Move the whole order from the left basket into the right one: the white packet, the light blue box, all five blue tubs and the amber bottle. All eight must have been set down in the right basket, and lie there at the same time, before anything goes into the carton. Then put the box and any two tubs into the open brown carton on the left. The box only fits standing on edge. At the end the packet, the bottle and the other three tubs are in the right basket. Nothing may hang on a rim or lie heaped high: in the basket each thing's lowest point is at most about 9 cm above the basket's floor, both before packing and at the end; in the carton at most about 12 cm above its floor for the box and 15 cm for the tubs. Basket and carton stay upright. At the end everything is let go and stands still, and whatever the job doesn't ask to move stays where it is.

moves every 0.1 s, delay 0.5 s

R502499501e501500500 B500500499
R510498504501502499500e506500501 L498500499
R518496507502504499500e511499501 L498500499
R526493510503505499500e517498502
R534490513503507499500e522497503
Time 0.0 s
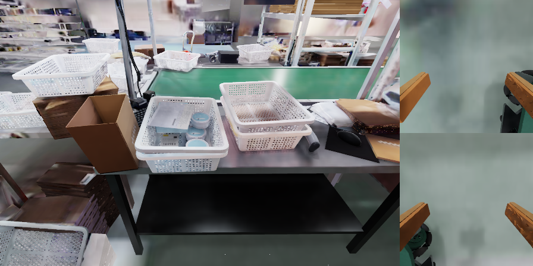C533 R602734255498597524600502498072e610630168 L396734234501598521600499501072e391623153 E500533

R540487516504509500500e526496504
R545482520505511500500e530494504
R551477522506512499500e534492505
R555472525507513500500e538489506
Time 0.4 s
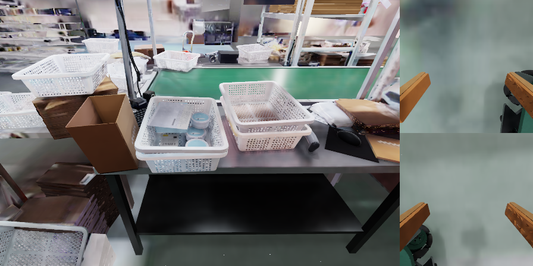C533 R606733256499597525600502493072e613630169 L396734234501598521600499501072e391623153 E500533

R558467527507514501500e541486507
R560460531508514501500e543482508
R559454533510514501500e545478509
R559447534510515502500e546473509
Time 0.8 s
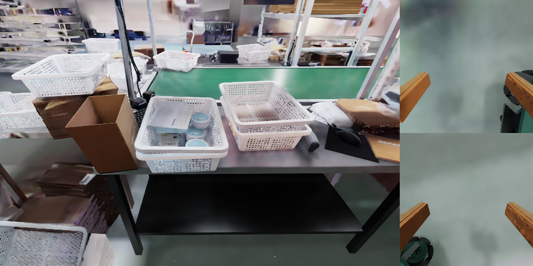C533 R623727264503595531597504477072e624627170 L396734234501598521600499501072e391623153 E500533

R556441534510515503500e546469510
R554434536512515503500e546464511
R550429535512514504500e545459511
R544424535512513506500e543455512
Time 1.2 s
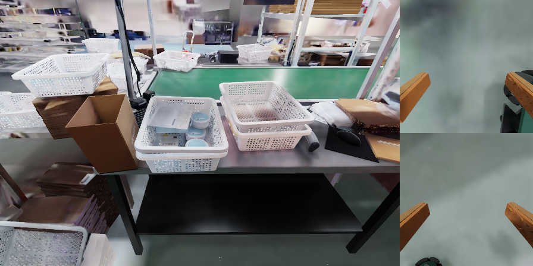C533 R646711276508591540589512456072e642620173 L396734234501598521600499501072e391623153 E500533

R537420535512513507500e539451513
R530416533511512507500e536446513
R521413531511511508500e532442512
R513412528511510509500e527439511
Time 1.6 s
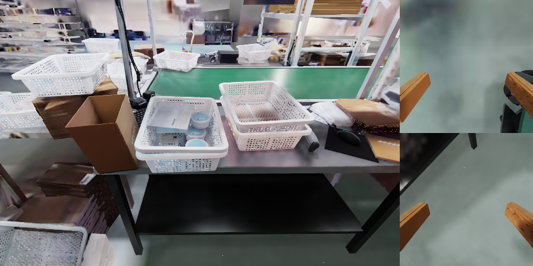C533 R668686291513585552574527438072e661607178 L396734234501598521600499501072e391623153 E500533

R505413525510509509500e522436510
R497416522509509510500e517435510
R490418519509508510500e511432509
R483422515507507510500e505433508
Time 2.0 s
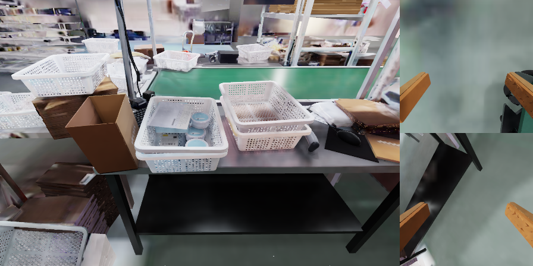C533 R681652305514577563555547431072e677585183 L396734234501598521600499501072e391623153 E500533

R477428511505507510500e500433508
R472433507505507511500e494434506
R467443503503506510500e489441505
R466444501503506510500e484440503
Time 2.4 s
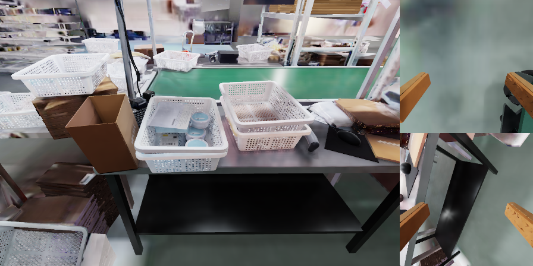C533 R682620315512570570536563431072e686562187 L396734234501598521600499501072e391623153 E500533

R464453498501506510500e480441503
R464459495501507508500e476443502
R462465493500507508500e472447501
R464471491499507508500e470451500
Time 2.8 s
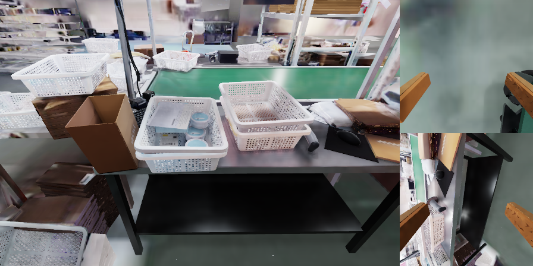C533 R669586319508565575511574434072e685529191 L396734234501598521600499501072e391623153 E500533

R466477490499507507500e469456499
R468482489498507506500e467460499
R471486488498507506500e467464499
R474489488499507505500e467468498
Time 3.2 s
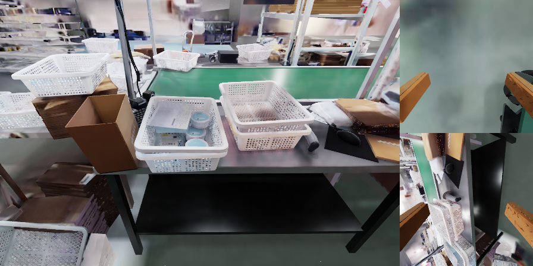C533 R653568317505566575490575435072e676505192 L396734234501598521600499501072e391623153 E500533

R477493488498507504500e468472498
R480495489498507504500e471477499
R483496491499506503500e473481498
R486497492499505502500e476484499
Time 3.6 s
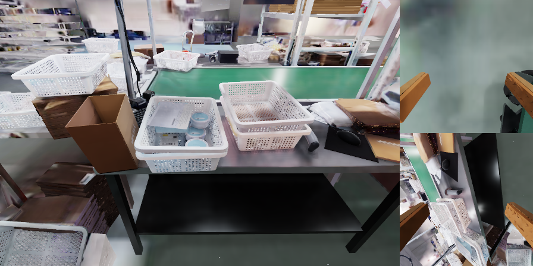C533 R638560312505569572472570435072e663487192 L396734234501598521600499501072e391623153 E500533

R489498493499505502500e480487499
R491499495500504501500e484490499
R494498497500502500500e488493499
R497498499e493496499
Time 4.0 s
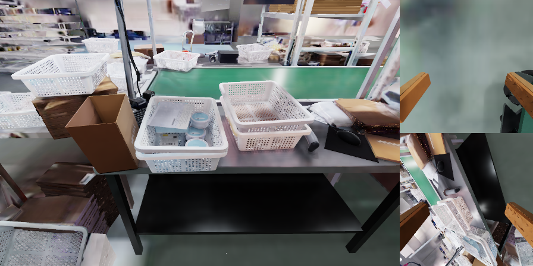C533 R629558306508572569459565436072e651476191 L396734234501598521600499501072e391623153 E500533

R499498501e497499499
R500498501
R500498501
R500498502
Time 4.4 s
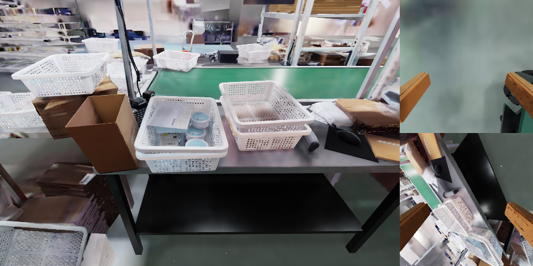C533 R624558303510574567452563439072e643471191 L396734234501598521600499501072e391623153 E500533

R500497502
hold
hold
hold
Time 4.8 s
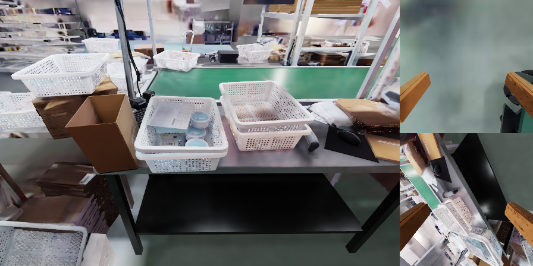C533 R623558303511574567451562439072e642470190 L396734234501598521600499501072e391623153 E500533

B502499505
B505499511
B507498516
B508498518
B509497520
B509497520
B509497521
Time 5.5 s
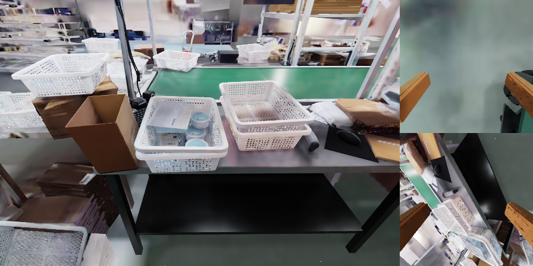C533 R623558303510574567452562439072e642470190 L396734234501598521600499501072e391623153 E500533

B509497520
B509497520
B509497520
B509497521
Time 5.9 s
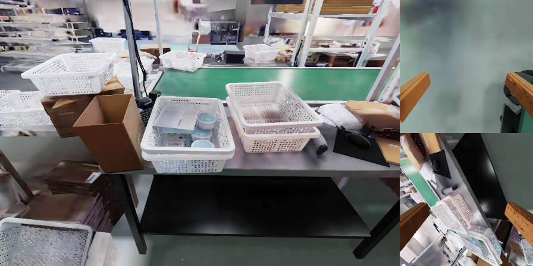C533 R626557305510574567452563438072e645469193 L399733235500598521600499501072e395622153 E500533

B509497521
B509497521
B509497520
B509497520
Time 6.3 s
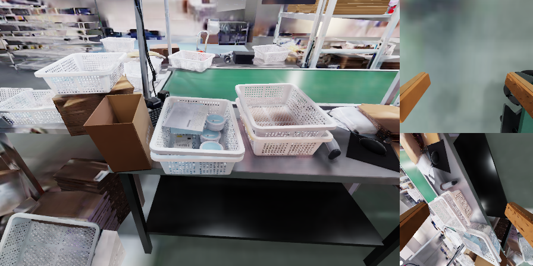C533 R624556302510574567452563439072e643469190 L398733234501598521600499501072e393622152 E500533

B509497520
B508497520
B508497520
B508497520
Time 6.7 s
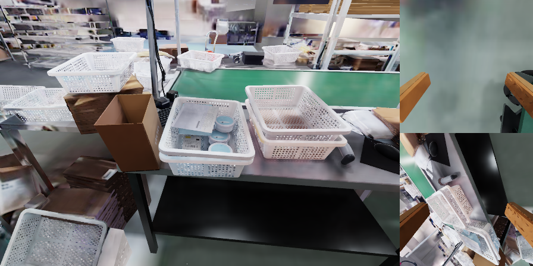C533 R625561301511574567451563439072e642473189 L397737236501598521600499499072e391626154 E500533

B509497521
B509497521
B509497521
B509497521
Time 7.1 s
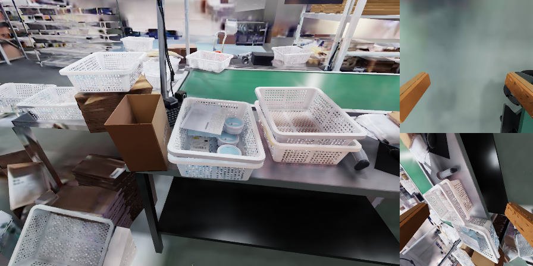C533 R624556307510574567452563438072e643469195 L398733237500598521600499501072e393622155 E500533

B509496520
B509496520
B509496520
B509497520
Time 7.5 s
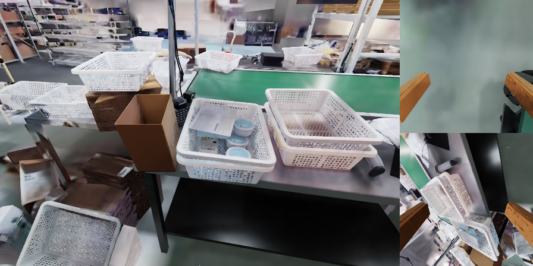C533 R624558303510574567453563438072e644471191 L398735232500598521600499502072e394624150 E500533

B509497521
B509497521
B508497521
B508497520
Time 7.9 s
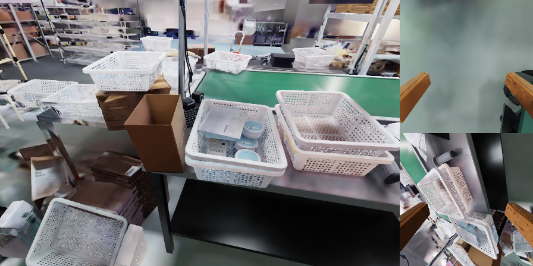C534 R624558304510574567452563438072e643470192 L398734235501598521600499501072e393623154 E500533

B508497520
B509497520
B509497520
B509497521
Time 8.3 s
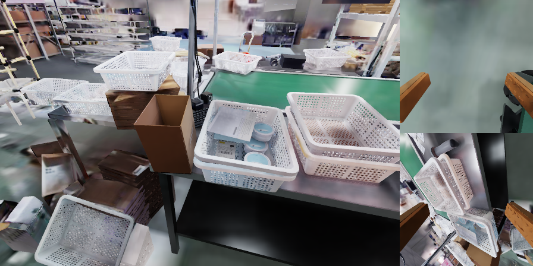C533 R625557303511574567452563439072e643470190 L398734235501598521600499500072e392623153 E500533

B509497521
B509498521
B509498521
B509498520
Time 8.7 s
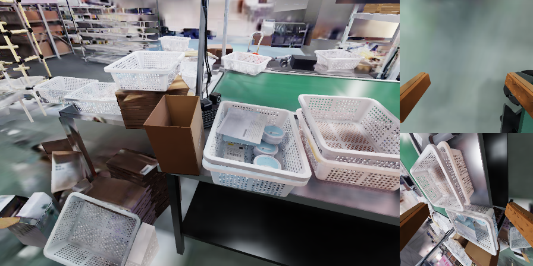C533 R621557305510574567452563438072e640470192 L394734235501598521600499501072e390623154 E500533

B509498520
B509498520
B509498520
B509498520
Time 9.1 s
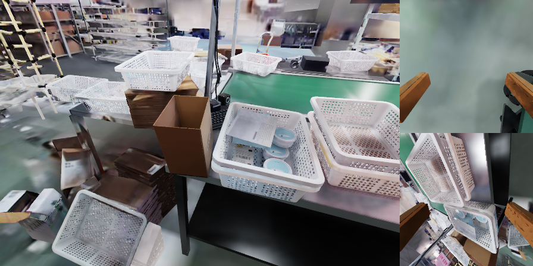C534 R625558300511574567451563439072e641471187 L397735235501598521600499499072e391624153 E500533

B509498520
B509498520
B509499521
B509499521
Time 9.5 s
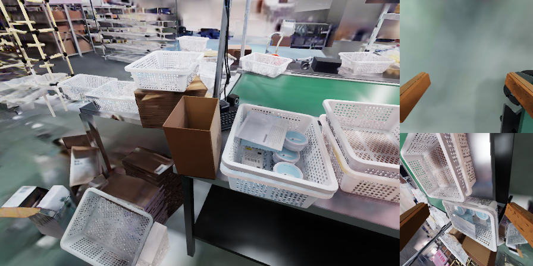C533 R621554307511574567452563439072e639467194 L394731239501598521600499500072e388620157 E500533

B509499521
B509498520
B509498520
B510498520
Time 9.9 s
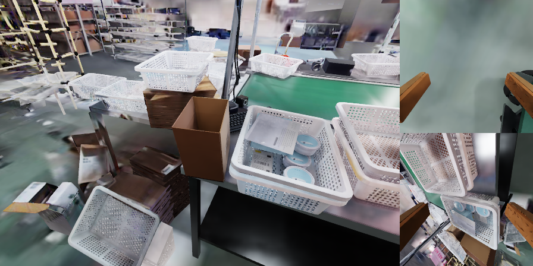C533 R624554304511574567452563439072e642467191 L397731235501598521600499500072e392620154 E500533

B510498520
B510498521
B509498521
B509498520
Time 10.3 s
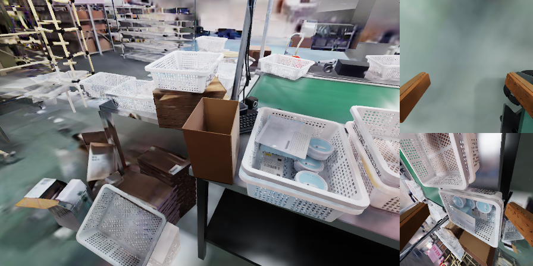C533 R625554304510574567453563438072e645467192 L399731233500598521600499502072e395620151 E500533

B509498520
B509498520
B510499520
B510499521
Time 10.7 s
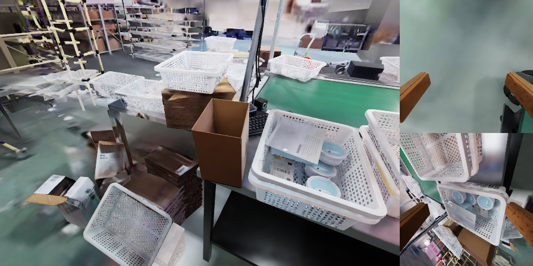C534 R627556302509574567453563437072e648468190 L402732228500598521600499503072e399621146 E500533

B510499521
B509498521
B509498521
B509498520
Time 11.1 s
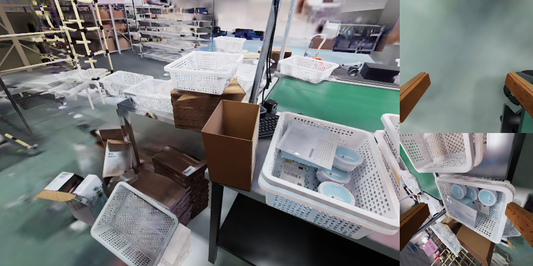C534 R627559303510574567452563438072e646471191 L401735234501598521600499501072e396624153 E500533

B509498520
B509498520
B509498520
B509498520
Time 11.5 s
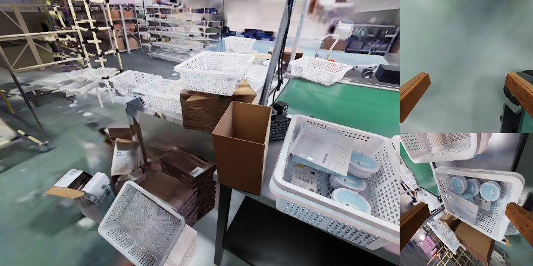C533 R623558303511574567452563439072e641470191 L396734235501598521600499500072e391623154 E500533

B510498520
B510498520
B510498521
B510498521
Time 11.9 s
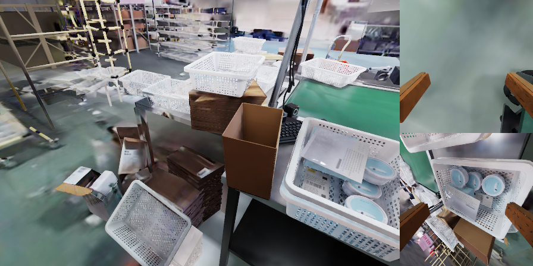C533 R624558304511574567452563439072e642470192 L397734236501598521600499500072e392623154 E500533

B509498521
B509498520
B509498520
B509498520
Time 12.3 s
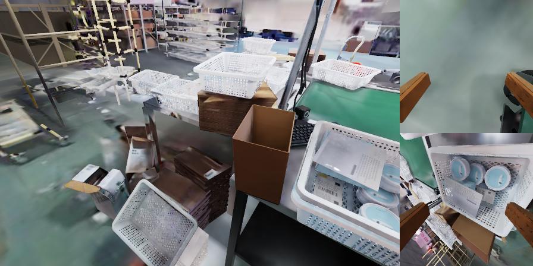C533 R629555301510574567452563438072e648467189 L402731232501598521600499501072e397620151 E500533

B509498520
B509498521
B507499515
B505499509
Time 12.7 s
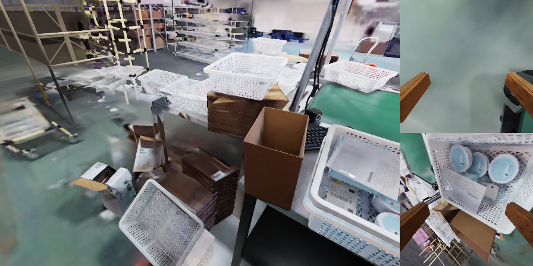C532 R621554309510574567452563438072e640467196 L395731239500598521600499501072e390620157 E500533

hold
hold
hold
hold
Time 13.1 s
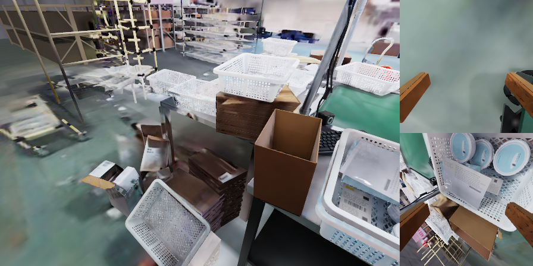C533 R623559301511574567452563439072e641472188 L396736234501598521600499500072e390625152 E500533

E257606
E257606
E303560
E373514
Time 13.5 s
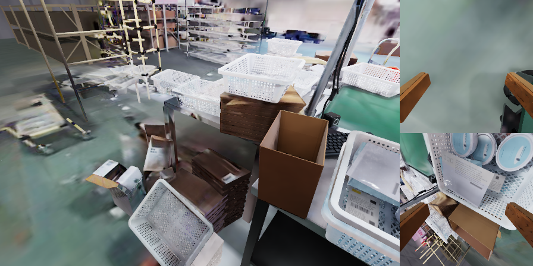C533 R625556303511574567452563439072e643469190 L398733234501598521600499500072e393622153 E497536

E445501
E488500
hold
hold
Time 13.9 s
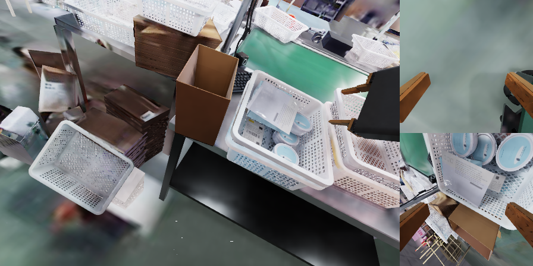C547 R595554336490574567473563427072e647467235 L400731202494598520595499531072e420620123 E474552

R490511501502505498500
R480521504505510496500
R471533505507513492500
R462540505508517491500
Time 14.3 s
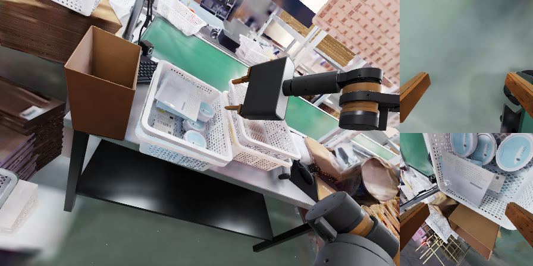C537 R558557366465574558503563422072e642469294 L430734167487598516576499565072e480623102 E451554

R459544505508517490500
R459544506508516489500
R469539510506511492500
R480531515504507496500
R493528520501504498500
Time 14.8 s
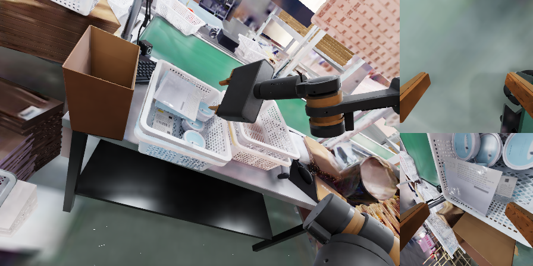C537 R548566369481569570492570429072e613462298 L430734167487598516576499566072e480623101 E451554

R499524524
R502520522
R503516520
R502509511
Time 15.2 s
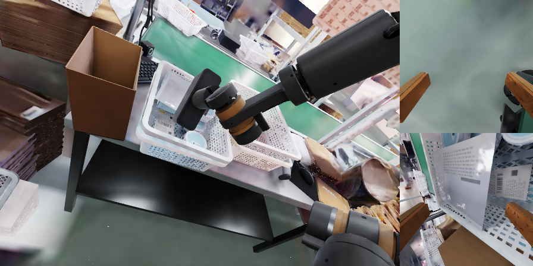C537 R534583373505563578487578438072e567470304 L431734167487598516575499566072e480623102 E451554

R502502502
hold
hold
R502488501506500499481
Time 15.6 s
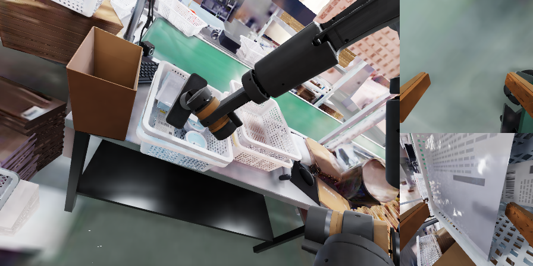C537 R533592383507562578487578440072e559478312 L431734167487598516575499566072e480623102 E451554

R503475502513501498481
R502471499516501497466
R501471496517500497474
R501474498515500497461
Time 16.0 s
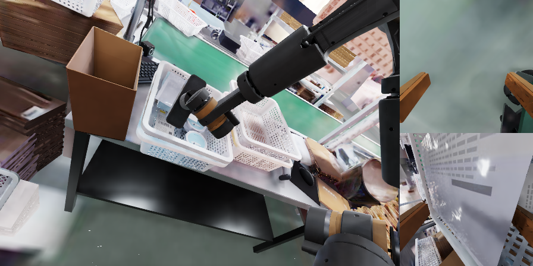C537 R533593385508562578487579440072e558479314 L431734167487598516575499566072e480623102 E451554

R500476501513501498471
R500487501507500499475
R500498500501500500486
hold
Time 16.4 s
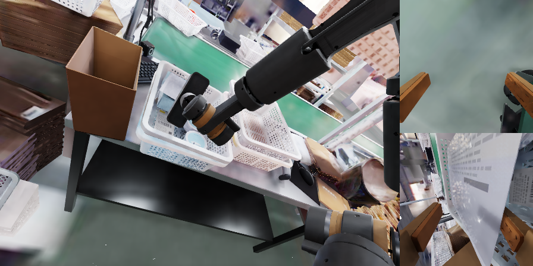C537 R534583385510545589488589456041e553479307 L431734167487598516575499566072e480623102 E451554

hold
hold
hold
hold
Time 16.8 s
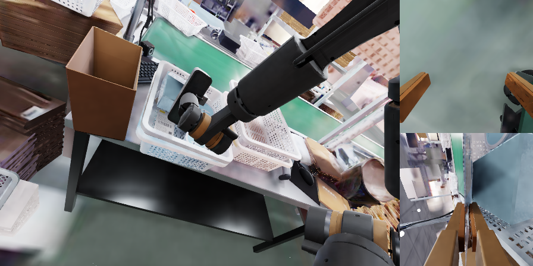C537 R534575385511531594490595470002e548481301 L431734167487598516575499566072e480623102 E451554

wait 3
R503484497
R506469494
R529471504499498500499
R552479514497497499499
R563486518496498499499
R562491519496498500499
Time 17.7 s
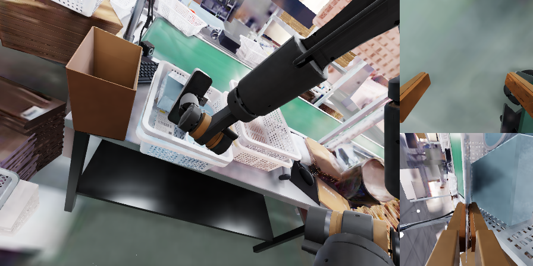C537 R535574385512532594490595469002e550479300 L431734167487598516575499566072e480623101 E451554

R564493519496498500499
R563493519496498500499
R563493520496498500499
R563493519496498500499
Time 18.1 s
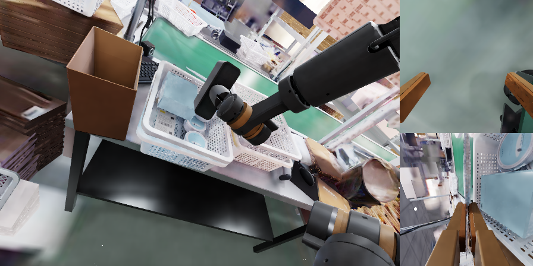C537 R549564388508534594493594466002e568469300 L431734167487598516576499566072e480623101 E451554

R562493519496498500499
R562492520496498500499
R561492519496498500499
R561491519497498500499
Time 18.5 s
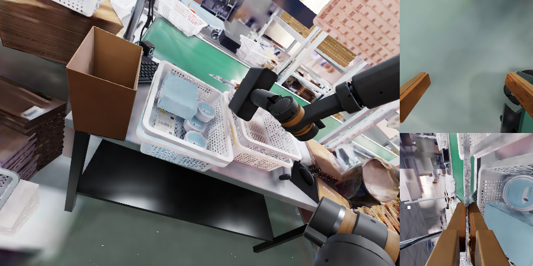C537 R575560396504540592496592461002e600464305 L431734167487598516576499566072e480623102 E451554

R562491520497498500499
R561492520497497500499
R560500522497497500499
R558511524496498500499
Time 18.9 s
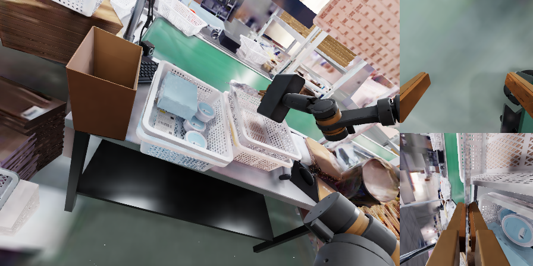C537 R602558404501546589500589454002e634468299 L430734167487598516576499565072e480623102 E451554

R537532524497499500499
R517551522498500500499
R505552516497500501499
R499546512
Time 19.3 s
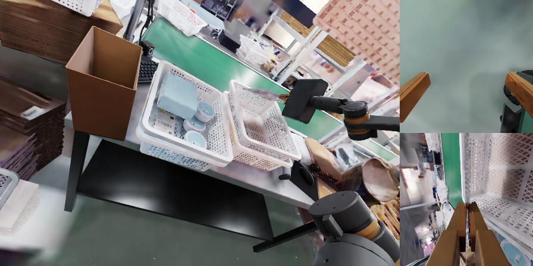C537 R628556413497551586503586449002e655478291 L430734167487598516576499565072e480623102 E451554

R498533507
R499524503
R500523495495500500520
R500524488490500499520
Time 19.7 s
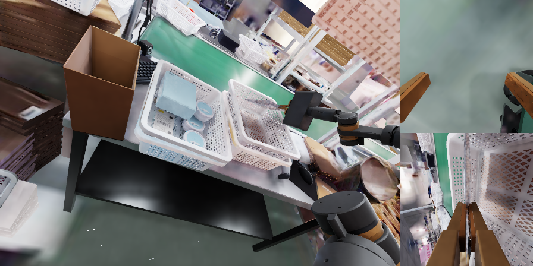C537 R641571422495555583504583445002e668492298 L430734167487598516576499566072e480623102 E451554

R501526488488500499529
R502530489487500499518
R502531492488500498516
R501531495488500498508
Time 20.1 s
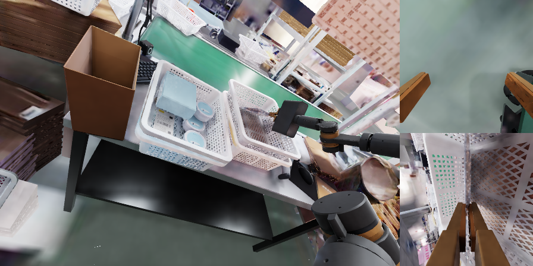C537 R641584425495557582504582443005e671500306 L430734167487598516576499565072e480623102 E451554

R501527494487501499509
R502523492487501499507
R502513491486500498506
R503504490486500498500
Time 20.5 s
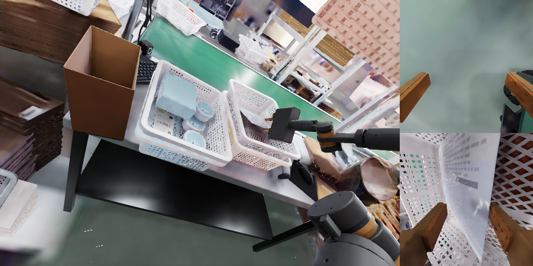C537 R642597420496571570505570429040e665496313 L430734167487598516576499566072e480623102 E451554

R501500495493500499500
hold
hold
hold
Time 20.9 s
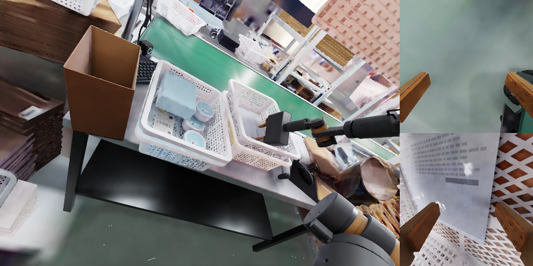C537 R642608416497584554505554416053e654492322 L431734167487598516576499566072e480623101 E451554

hold
R501486493
R501472486
R500458480
